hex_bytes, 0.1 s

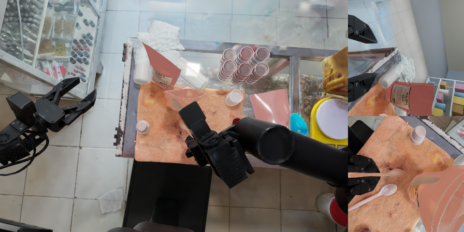R 60 678 19, -16 97 20, 85 3 52, 6. L -269 646 177, 51 47 72, 82 0 -57, 62. Camera 773, 0 99 13, 100 0 0

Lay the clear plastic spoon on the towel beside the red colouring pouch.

8CF7478437E08148C8FFF800800800800800800655
